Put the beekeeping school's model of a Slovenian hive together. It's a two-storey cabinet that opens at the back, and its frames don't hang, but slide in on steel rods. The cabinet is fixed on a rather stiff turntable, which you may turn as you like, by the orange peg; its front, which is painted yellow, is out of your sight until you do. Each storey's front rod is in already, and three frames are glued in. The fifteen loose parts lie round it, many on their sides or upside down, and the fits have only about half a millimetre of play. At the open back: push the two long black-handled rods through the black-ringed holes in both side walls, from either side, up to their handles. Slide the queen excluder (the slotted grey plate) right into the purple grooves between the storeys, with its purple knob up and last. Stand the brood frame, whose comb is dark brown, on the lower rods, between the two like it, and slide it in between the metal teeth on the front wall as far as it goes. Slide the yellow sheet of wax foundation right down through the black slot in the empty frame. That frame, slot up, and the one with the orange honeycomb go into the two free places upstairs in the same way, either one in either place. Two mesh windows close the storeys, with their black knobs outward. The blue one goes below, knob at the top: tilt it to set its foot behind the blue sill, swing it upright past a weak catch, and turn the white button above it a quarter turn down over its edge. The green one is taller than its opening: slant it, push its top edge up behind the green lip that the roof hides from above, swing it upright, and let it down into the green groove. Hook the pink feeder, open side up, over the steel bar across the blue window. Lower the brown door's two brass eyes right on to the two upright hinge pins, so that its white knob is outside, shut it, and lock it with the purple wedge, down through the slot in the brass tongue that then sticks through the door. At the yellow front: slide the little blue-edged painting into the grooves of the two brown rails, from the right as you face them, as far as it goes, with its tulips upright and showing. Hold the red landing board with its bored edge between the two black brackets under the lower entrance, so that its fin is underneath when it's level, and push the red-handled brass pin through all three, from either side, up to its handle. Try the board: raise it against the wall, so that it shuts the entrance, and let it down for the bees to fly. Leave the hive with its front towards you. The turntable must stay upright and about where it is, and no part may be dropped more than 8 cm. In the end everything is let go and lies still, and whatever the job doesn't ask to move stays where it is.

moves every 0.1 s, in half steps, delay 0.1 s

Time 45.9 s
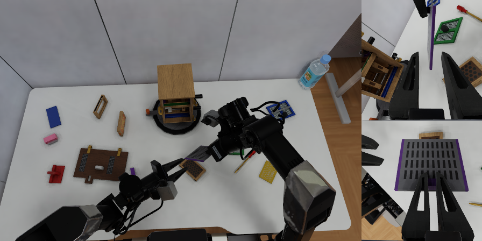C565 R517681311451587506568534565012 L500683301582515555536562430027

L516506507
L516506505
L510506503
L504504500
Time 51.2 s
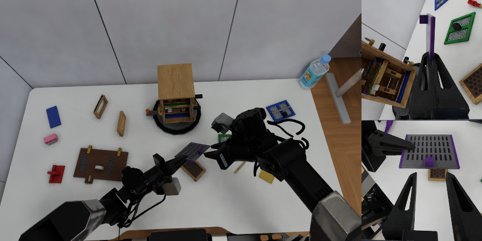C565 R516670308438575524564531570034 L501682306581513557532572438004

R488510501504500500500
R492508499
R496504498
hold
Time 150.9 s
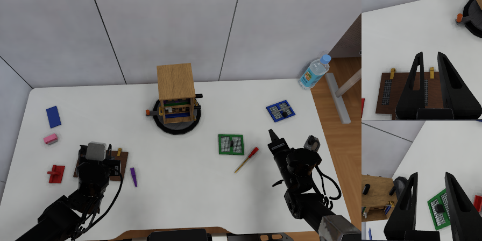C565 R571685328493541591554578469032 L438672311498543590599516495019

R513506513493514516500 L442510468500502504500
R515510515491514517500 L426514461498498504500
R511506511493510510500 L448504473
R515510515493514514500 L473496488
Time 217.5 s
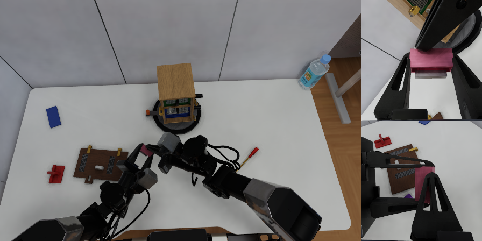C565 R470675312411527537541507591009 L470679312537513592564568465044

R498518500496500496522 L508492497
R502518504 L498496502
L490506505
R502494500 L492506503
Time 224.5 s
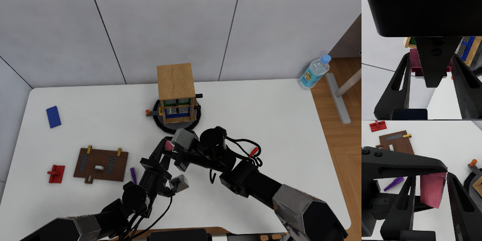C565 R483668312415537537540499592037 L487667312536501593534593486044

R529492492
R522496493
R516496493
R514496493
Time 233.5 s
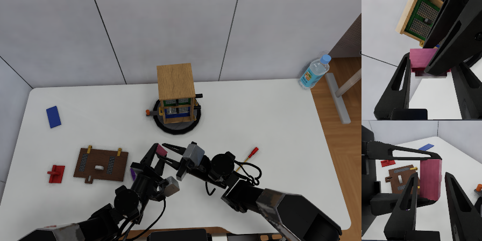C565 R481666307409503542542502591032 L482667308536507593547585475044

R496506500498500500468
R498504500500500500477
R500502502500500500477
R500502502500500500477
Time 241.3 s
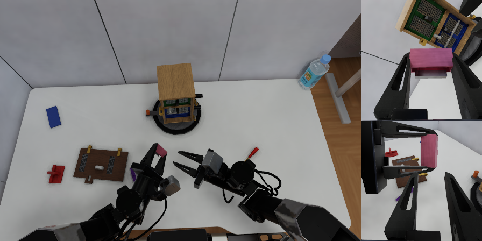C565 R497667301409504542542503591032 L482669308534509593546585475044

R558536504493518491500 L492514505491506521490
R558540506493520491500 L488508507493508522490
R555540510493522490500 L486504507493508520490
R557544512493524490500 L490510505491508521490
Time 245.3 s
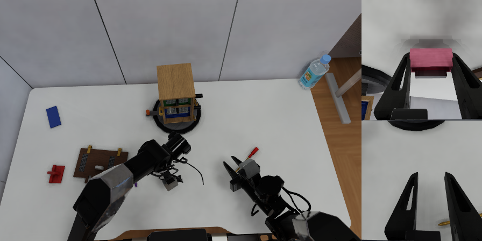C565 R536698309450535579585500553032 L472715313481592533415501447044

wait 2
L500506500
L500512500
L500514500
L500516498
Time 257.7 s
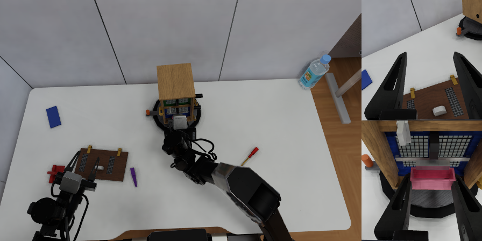C565 R493698348490535593599501511044 L428674305523510597592529475055

R499496514
R499496514
R501500512
R501500512
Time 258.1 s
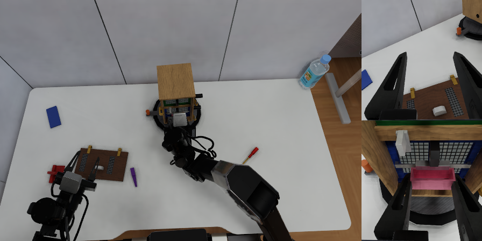C565 R493698350489534593599501511044 L428674305523510597592529475055

R499500512
R501504508
R502512502
R502512500
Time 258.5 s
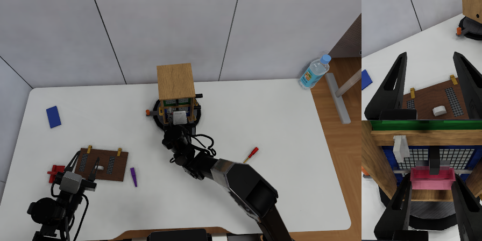C565 R493698351489534593599502511044 L428674305523510597592529475055

R502514498
R502512500
R502510500
R502506500
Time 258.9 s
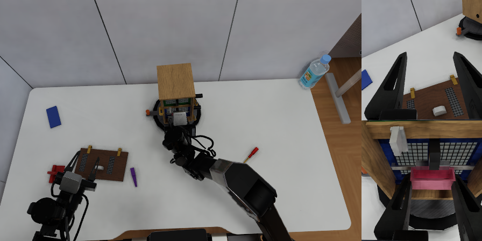C565 R493700351489534593599502511044 L428674305523510597592529475055

R500506502
R500504502
R502504502
R502506500
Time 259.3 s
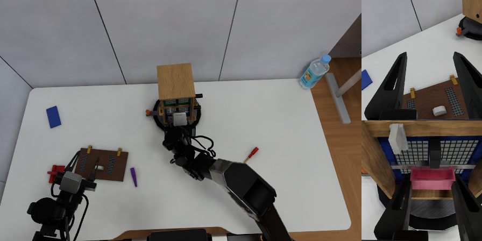C565 R493700351489534593599502511044 L428674305523510597592529475055

R502504500
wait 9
R500502500500500498514
R500502500500500498514
R500502500500500500512
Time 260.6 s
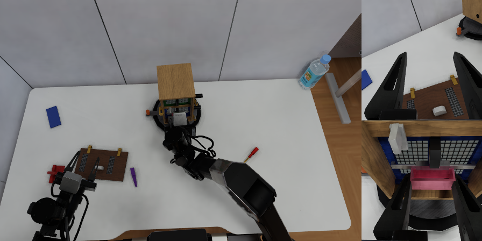C565 R493701351490535593599500511056 L428674305523510597592529475055

R498494500
R498492502
R498494502
R498494500
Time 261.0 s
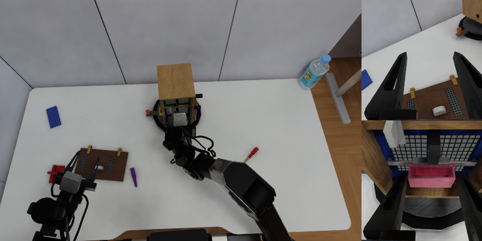C565 R493701351490535593599500511056 L428674305523510597592529475055

R498496500
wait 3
R497488480 L500520498484496497495
R497476460502500504500 L498540496470492494495
R516468445504498506500 L498540494468490494500
R538472444504496506500 L496534496472490494500
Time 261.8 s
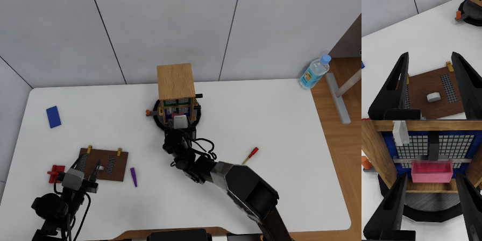C565 R493697346488533594599503512056 L427682304518527595595522476050

R539482460 L498524496480494497500
R546484469502498504500 L498522498482494499500
R556482470504498506500 L498528498478494497500
R570480466506498506500 L498534498476494496500
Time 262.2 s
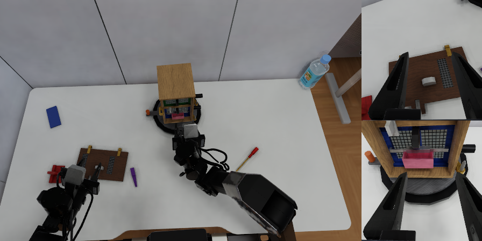C565 R504693338484529594599507514056 L426689303514542589596515478050

R545484481504498504500 L498520500486494497500
R545488479502498504500 L496522502484494497500
R554484473504496506500 L494528500478492497500
R570478466505498508500 L492534499476490496500
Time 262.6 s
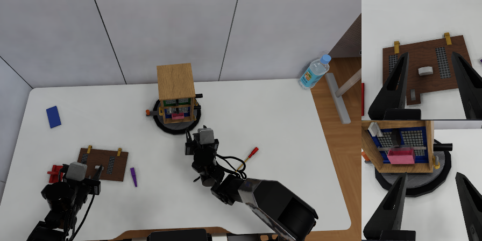C565 R512690333481527594598510517056 L425694302512552585598510480050

R545484479504500506500 L494520500486494499500
R545488479504500504500 L494522500484494499500
R552486473504496506500 L492528499480492497500
R570478466505498508500 L492534499476492496500
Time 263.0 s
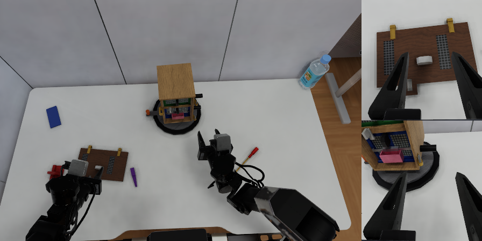C565 R521687329477523595597515520056 L424699302509562578599506484050

R545482479504500506500 L496522500484494499500
R545486479504500504500 L496522500484494499500
R552486473504496506500 L496528498480494497500
R570478466505498508500 L494536498474492496500
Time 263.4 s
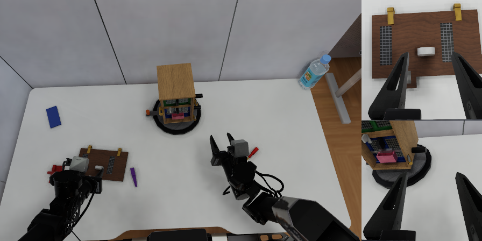C565 R532682323473518595595520523056 L423705301507573568599502489050

R547484479504502506500 L496524500484494497500
R545486479504502504500 L498510502494498500500
R552486473504498506500
R564478470505498508500 L500498500
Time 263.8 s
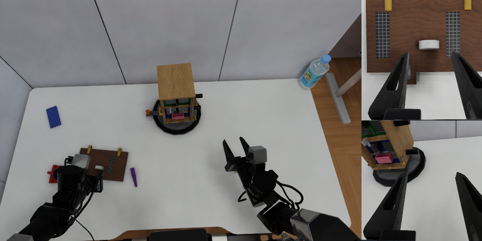C565 R541679318470514594594523526056 L422707301506576565600500491050

R547482479504500506500
R541488483504502504500
R535492484
R535494484502502504500
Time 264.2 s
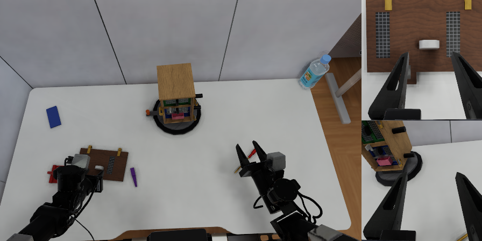C565 R548676315469511594593525527056 L422707301506576565600500491050

R529492488
R525496490500500504500
R521496491
R518498493
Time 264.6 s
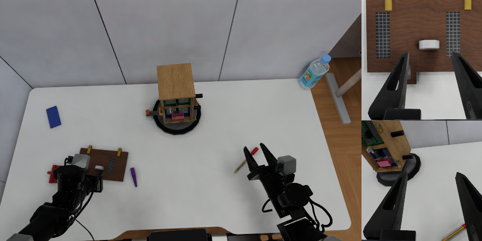C565 R552674313468509594592527529056 L422707301506576565600500491050

R516498493500502502500
R514498493
R514498493502500502500
R510500497
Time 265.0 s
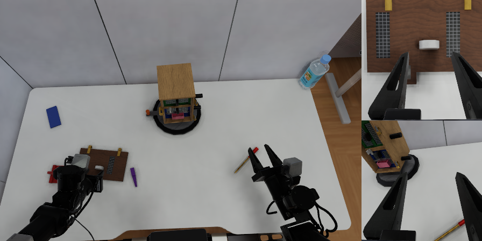C565 R554673311467508594591528529056 L422707301506576565600500491050

R508502499
R502502500
R502504500
R502502500
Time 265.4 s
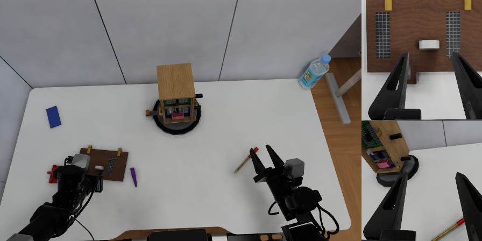C565 R555673311468507594592528529056 L422707301506576565600500491050

hold
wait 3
L499516508500500500492
L501532516500500500492
L501542516498500500495
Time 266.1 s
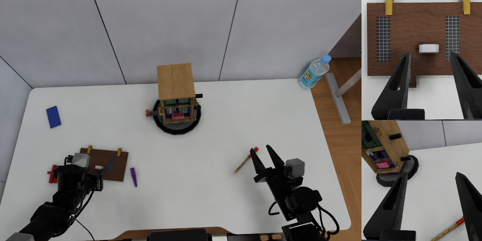C565 R555674311468507594592528529056 L423709304506574567600500491043

L499542510
L499534508
L499530508
L500520504496500500460
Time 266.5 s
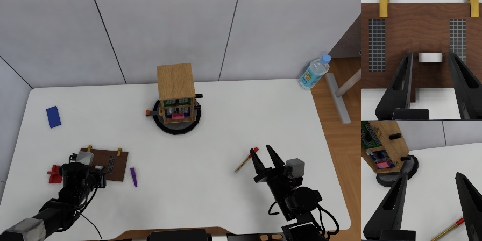C565 R555674311468508594592528529056 L423713306506575566600500491042

L500512500496500500460
L498506498498500500474
L498506498498500500475
L498504498498500500475
L500504498498500500475
L500494500500500500490
L500484502
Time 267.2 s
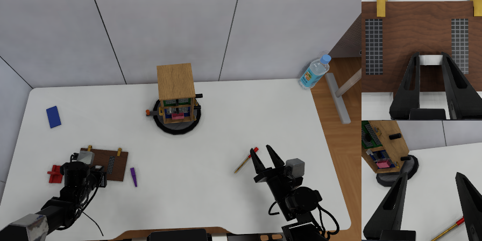C565 R555674311468508594592528529056 L423714306506575565600500491026

L500470496
L498456494
L500460500506500500490
L501470508510500499490
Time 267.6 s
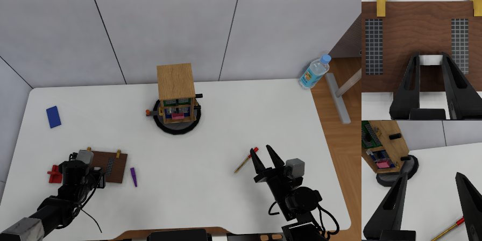C565 R555674311468508594592528529056 L423711305506578563600500491026

L502486504506500498490
L502490504
L502490504
L500490504
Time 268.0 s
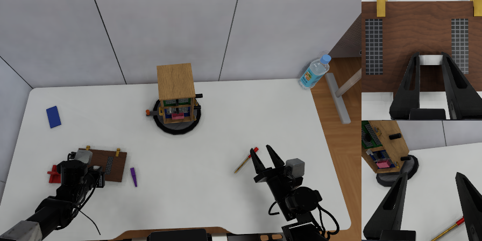C565 R555674311468508594592528529056 L423710305506577564600500491026

L500492502
L500494502
hold
hold
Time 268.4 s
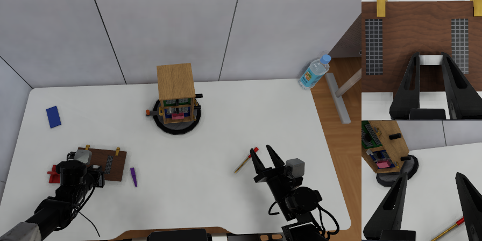C565 R555674311468508594592528529056 L423709305506576565600500491026

hold
L516472503507506510490
L532444508513512519490
L551434511519518523490
L555442512520520527490
L560454508518522529490
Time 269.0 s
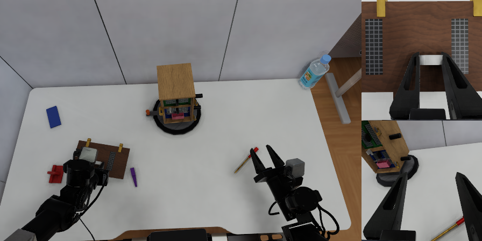C565 R555674311468508594592528529056 L429699307499569572597518484026

L560458508518520529490
L559458510518520527490
L559460510518520527490
L559462512518520529490
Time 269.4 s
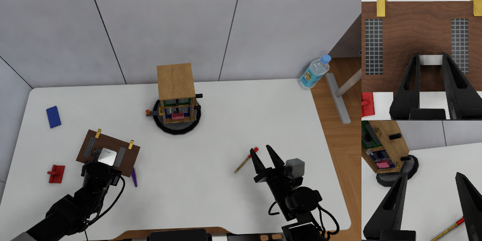C565 R555674311468508594592528529056 L439689309496558581589540476026

L561466512518520529490
L561470514518518529490
L561474514518518529490
L563478516516518529490
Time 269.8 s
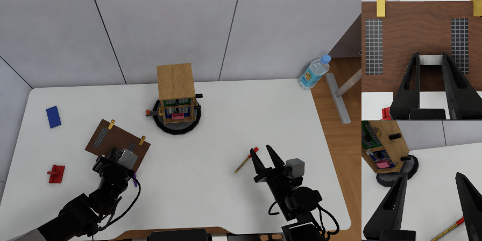C565 R555674311468508594592528529056 L451681312496543590572563473026

L563482518516518529490
L565486520518518529490
L565492520518518529490
L565498520516516529490
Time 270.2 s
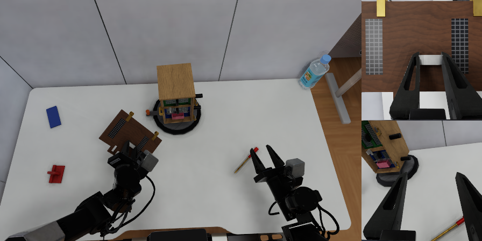C565 R555674311468508594592528529056 L462676316500530596554580475026

L565504522516516529490
L567506524516516529490
L568510526516516529490
L568512526516516529490
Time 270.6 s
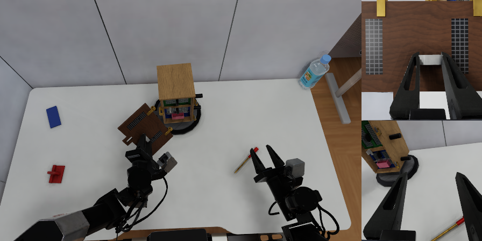C565 R555674311468508594592528529056 L473674321505519598536591481026

L570514527518516529490
L570514527516518531490
L570516527516518531490
L564516530516516527490
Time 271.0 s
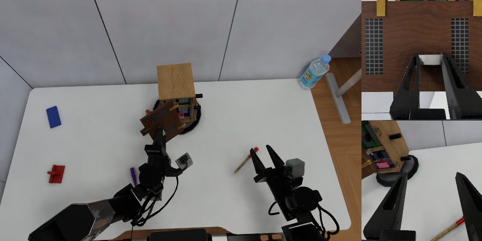C565 R555674311468508594592528529056 L485674326514507599513599491026

L556514530513512523490
L542516525509508519490
L524514526505506510490
L508516529
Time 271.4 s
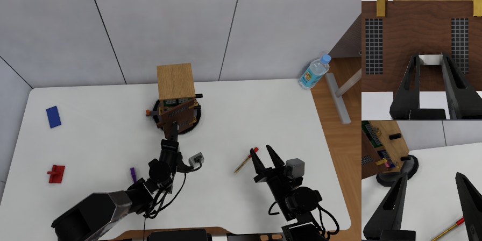C565 R555674311468508594592528529056 L494675330522502598501600498026

L500514528
L501510522
L503508518
L501508512
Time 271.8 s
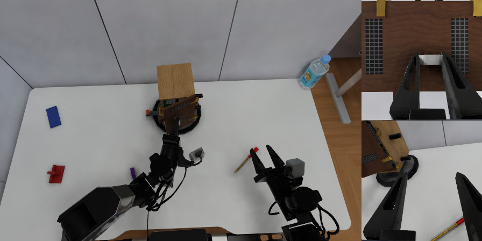C565 R555674311468508594592528529056 L494676335521502598501600498026

L499514508
L502518504
L500522504
L500518502
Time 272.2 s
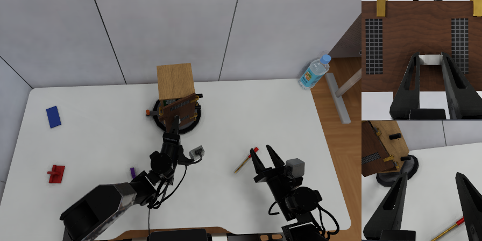C565 R555674311468508594592528529056 L494677336521501598501600499026

L498514502
L498510502
L498508502
L498506502
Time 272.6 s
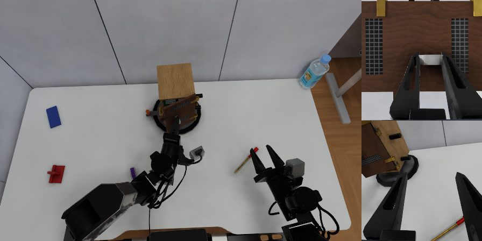C565 R555674311468508594592528529056 L494678336522501598501600499026

L498506502
L498506500
L500506500
hold
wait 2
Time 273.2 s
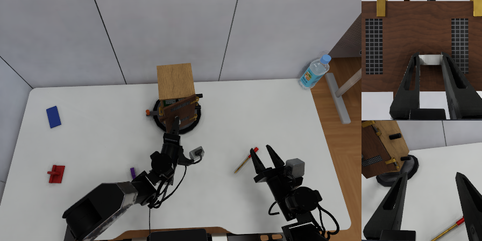C565 R555674311468508594592528529056 L494679336522502598500600498026

hold
L500500500502500502490
L498502500
L498506500
L498510502
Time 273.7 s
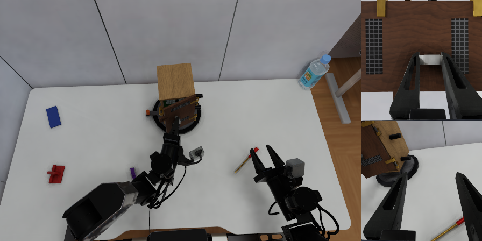C565 R555674311468508594592528529056 L494679336522501598500600499026

L500510502
L500510502
L500510500
L500510500
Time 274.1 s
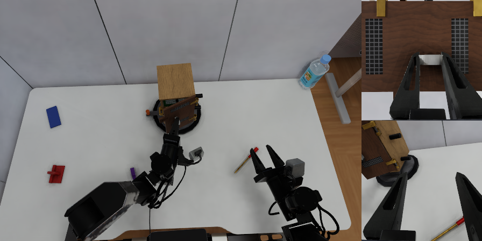C565 R555674311468508594592528529056 L494681336521501598500600499026

L500512500
L500514500
L500516500
L500516500
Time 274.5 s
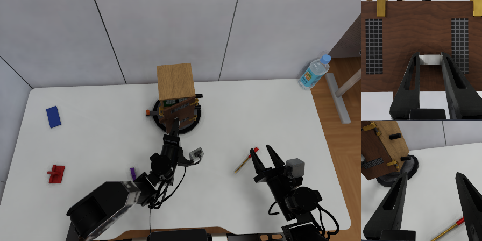C565 R555674311468508594592528529056 L494682336521500598501600500026

L500518500
L500520500
L500516500
L500512500
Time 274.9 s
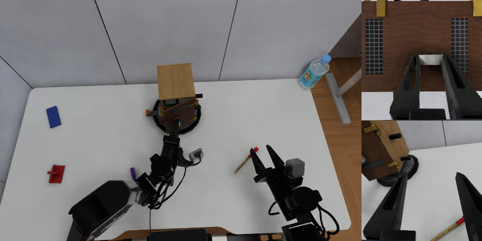C565 R555674311468508594592528529056 L494683336522499598501600500026

L500512500
L500512500
L500510500
L500510500
L500510500
L500510500
L500510500
L500504500
L502496500
L502492500498500504490
L502490500
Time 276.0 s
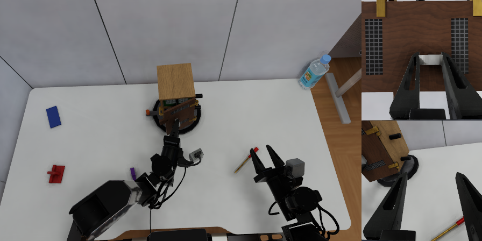C565 R555674311468508594592528529056 L494684336521502598499600499026

L502496498500500502490
L502498498
L502498500
L502500500
hold
